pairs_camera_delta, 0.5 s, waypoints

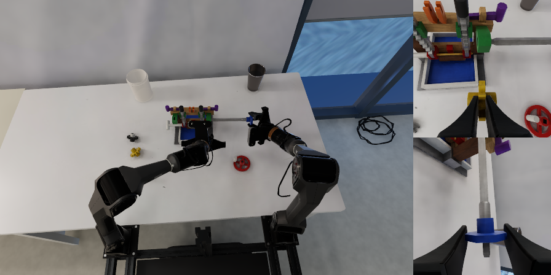R 190 -76 1003, -48 -45 75, -2 -85 -52, 46. L -3 10 953, 12 -18 98, 99 3 -12, 9. Camera 979, -3 -49 -87

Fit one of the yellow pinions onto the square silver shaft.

R: position x=-1 y=+1 z=+0 rotation rx=+0.0 ry=+0.0 rz=-0.1 grip=-46 | L: position x=-22 y=-59 z=+18 rotation rx=+6.0 ry=-6.2 rz=-1.9 grip=-9
